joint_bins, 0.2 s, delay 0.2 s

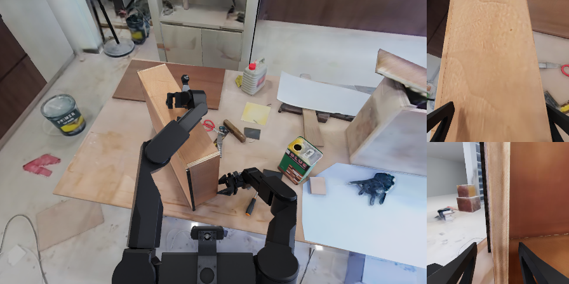R joints -56 19 84 -44 2 64 -81, 427 -37 117, -34 93 11, 94 35 -3, 49. L joints 104 2 -115 35 81 52 -79, 699 145 449, 47 54 -69, 37 -84 -40, 99. Camera -88 -12 1278, 57 -1 -82, 0 -100 1

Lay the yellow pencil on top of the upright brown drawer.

128 139 116 124 106 133 169 128 128 127 130 130 129 131 129 249
